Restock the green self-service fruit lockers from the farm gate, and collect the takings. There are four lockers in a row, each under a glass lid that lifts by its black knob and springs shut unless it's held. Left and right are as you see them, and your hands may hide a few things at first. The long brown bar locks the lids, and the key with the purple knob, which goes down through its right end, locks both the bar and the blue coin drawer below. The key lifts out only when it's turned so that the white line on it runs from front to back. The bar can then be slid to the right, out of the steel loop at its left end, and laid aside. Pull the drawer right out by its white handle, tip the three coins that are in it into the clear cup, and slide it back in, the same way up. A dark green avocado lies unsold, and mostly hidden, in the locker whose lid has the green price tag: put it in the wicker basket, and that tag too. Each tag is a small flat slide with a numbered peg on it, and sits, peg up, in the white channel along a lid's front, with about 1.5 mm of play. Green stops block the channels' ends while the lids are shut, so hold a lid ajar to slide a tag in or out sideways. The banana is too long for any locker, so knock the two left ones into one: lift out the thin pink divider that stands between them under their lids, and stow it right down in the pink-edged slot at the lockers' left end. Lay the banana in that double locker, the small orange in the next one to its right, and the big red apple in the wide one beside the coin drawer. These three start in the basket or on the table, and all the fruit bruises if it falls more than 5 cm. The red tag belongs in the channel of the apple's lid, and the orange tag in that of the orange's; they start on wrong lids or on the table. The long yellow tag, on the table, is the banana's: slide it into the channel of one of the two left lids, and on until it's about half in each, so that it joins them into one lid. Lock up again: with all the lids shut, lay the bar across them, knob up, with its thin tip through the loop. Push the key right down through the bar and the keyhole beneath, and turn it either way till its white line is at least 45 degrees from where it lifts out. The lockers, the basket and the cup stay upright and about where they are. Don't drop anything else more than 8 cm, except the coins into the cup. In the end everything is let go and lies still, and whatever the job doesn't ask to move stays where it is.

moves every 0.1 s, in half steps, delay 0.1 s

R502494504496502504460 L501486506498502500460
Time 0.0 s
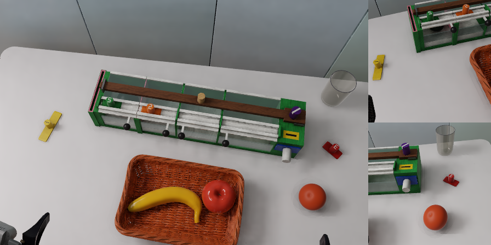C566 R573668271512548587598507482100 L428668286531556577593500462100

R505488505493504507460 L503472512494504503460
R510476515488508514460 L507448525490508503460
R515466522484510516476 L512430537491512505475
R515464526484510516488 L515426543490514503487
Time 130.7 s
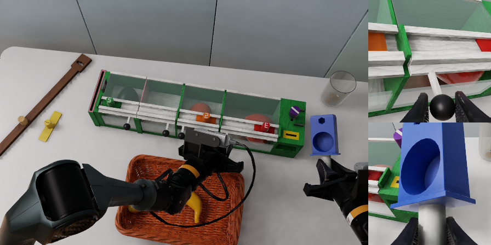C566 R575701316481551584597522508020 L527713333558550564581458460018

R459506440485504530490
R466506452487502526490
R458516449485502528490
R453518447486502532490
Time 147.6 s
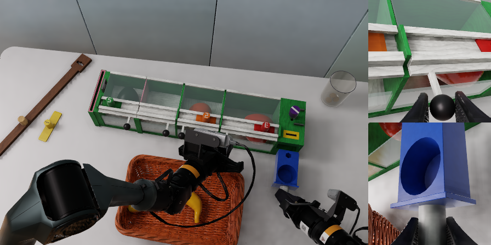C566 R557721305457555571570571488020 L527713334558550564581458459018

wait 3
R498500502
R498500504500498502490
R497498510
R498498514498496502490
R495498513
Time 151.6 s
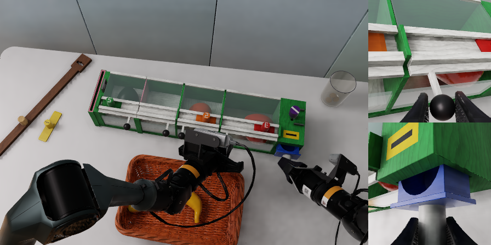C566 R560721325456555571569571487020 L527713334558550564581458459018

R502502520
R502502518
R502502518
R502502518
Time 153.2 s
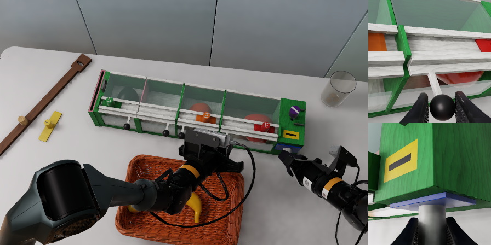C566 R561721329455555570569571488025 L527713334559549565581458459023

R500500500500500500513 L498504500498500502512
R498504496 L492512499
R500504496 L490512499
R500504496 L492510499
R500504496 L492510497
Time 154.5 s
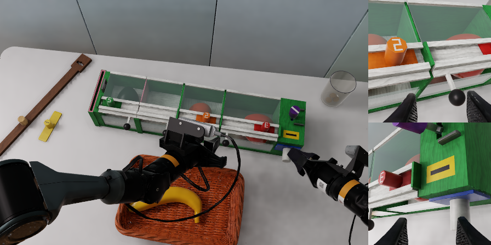C566 R563704324456554571570571489038 L512702334556560557582465456035

R452470504505502489500 L423480529488522522500
R444480507507504489500 L424478525488524522500
R460486505505506491500 L446484516492520517500
R464492504505506491500 L448480520494522515500
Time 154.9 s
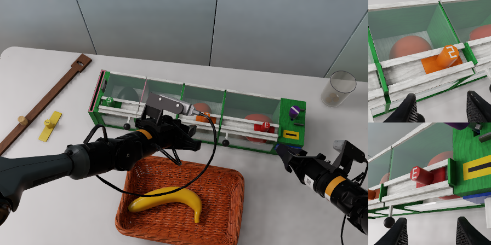C566 R554700325458555573573568491038 L499699339554570546581470450035

R462496504507504489500 L445476527496524515500
R454498503507504489500 L433470532496528515500
R468496504505504491500 L450474524495520509500
R470496504505504491500 L448480524495520511500
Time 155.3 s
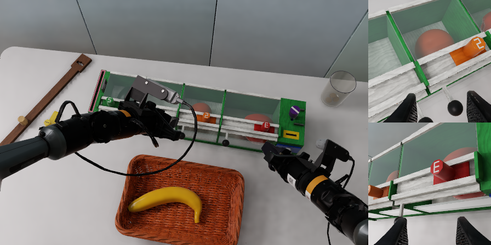C566 R546700326461554575576565492038 L489696344554576537577474441035

R468496502505504491500 L443486525493522513500
R462496502505502491500 L429488531492526517500
R476498501503502494500 L446490522493520513500
R478500501503502494500 L444498523494520515500
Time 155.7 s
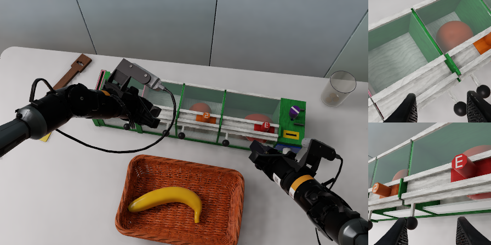C566 R540699327464554576578562493038 L479693349553580529572476435035

R472500503503502494500 L440506523490522519500
R464502504503502492500 L427508531489526523500
R476504503501502494500 L444506523492520517500
R472500505503502494500 L442506521490518517500
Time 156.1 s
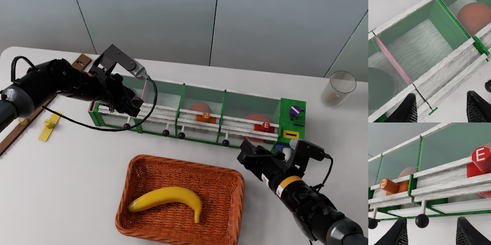C566 R535700327466553577580560494038 L468693354547586520566480428035

R465498508505502493500 L436506522490520519500
R457496509505502491500 L427506529488522522500
R443494515509504489500 L432506524490520519500
R429492516511502489500 L444506519490516515500
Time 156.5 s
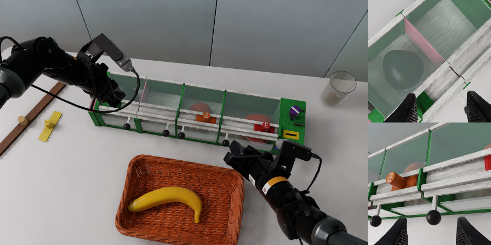C566 R529700327468554578582557495038 L459693358542590513561482423035

R445492515509502491500 L467506508493512511500
R444490517511504491500 L484506502495508507500
R434490518511504489500 L496504496496504502500
R423490517512502486500 L500504498
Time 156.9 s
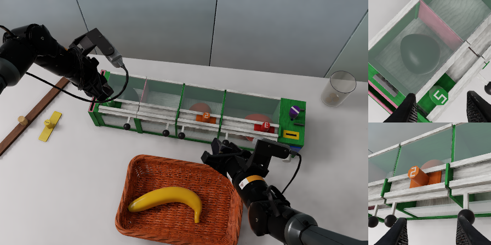C566 R517700329471552581586551497038 L454694360538592508558483420035

R421490517512502486500
R419492516512502486500
R417492516512504486500
R439492513509504489500
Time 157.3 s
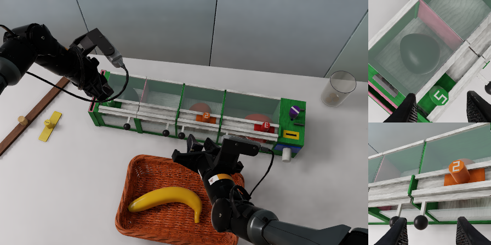C566 R505700332475549583589546499038 L454694360538592507558483420035

R439492513509504489500
R433492514511502489500
R419492514512502486500
R437492509511502489500
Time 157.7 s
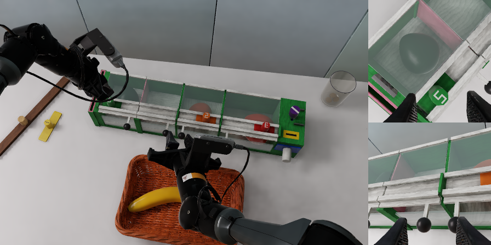C566 R491700334480546586592539501038 L454694360538592507558483420035

R437492509509502489500
R431492512511502489500
R419490514511502487500
R437490509509502489500
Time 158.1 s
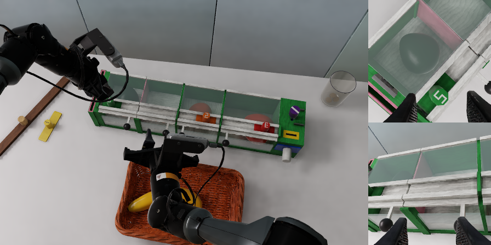C566 R480700335483543589594533502038 L454694360538592507558483420035

R437500509509502489500
R433510512509502489500
R435512512509502489500
R450526516507500491500
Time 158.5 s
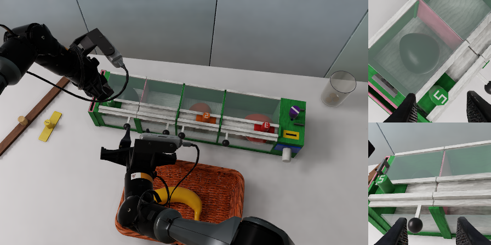C566 R468702337486540591596527502038 L454694360538592507558483420035

R468534522507500493500
R481534524506500497500
R487526530
R492512533
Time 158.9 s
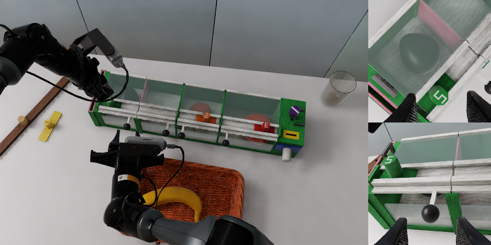C566 R464710339488540591597523503038 L454694360538592507558483420035

R494504535
R496500531
R495500527
R494498521
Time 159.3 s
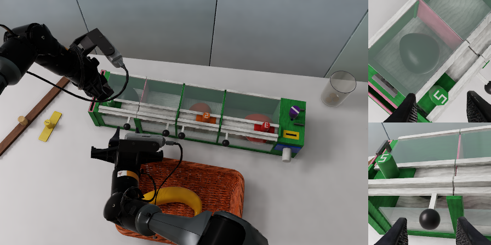C566 R464712343489539591597523502038 L454694360538592507558483420035

R494500521
R494500521
R495500523
R494496519
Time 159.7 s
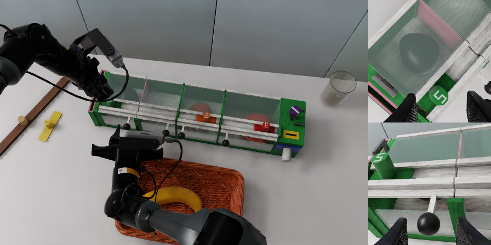C566 R464713344488539591597523503038 L454694360538592507558483420035

R494492515
R495490511
R495490509
R495490509
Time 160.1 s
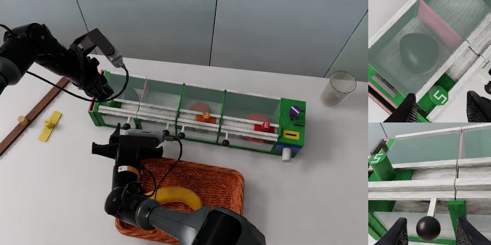C566 R464714345488539591597523502038 L454694360538592507558483420035

R495490509
R497492506
R498494504
R498496502
